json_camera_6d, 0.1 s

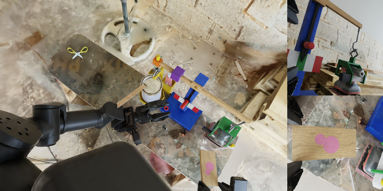R 293 387 840, -12 -13 98, 98 11 13, 72. L 127 56 852, 97 -25 -7, 19 51 84, 82. Camera 995, 0 -36 -93
{"right": {"position": [0.293, 0.387, 0.840], "rotation": [0.124, -0.986, -0.114, 0.985, 0.109, 0.134], "gripper": 0.072}, "left": {"position": [0.127, 0.056, 0.852], "rotation": [0.167, 0.824, -0.542, 0.194, 0.511, 0.837], "gripper": 0.082}}

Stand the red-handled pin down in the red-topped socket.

{"right": {"position": [0.308, 0.398, 0.857], "rotation": [0.117, -0.985, -0.124, 0.991, 0.108, 0.078], "gripper": 0.031}, "left": {"position": [0.127, 0.056, 0.852], "rotation": [0.169, 0.823, -0.542, 0.194, 0.511, 0.837], "gripper": 0.082}}
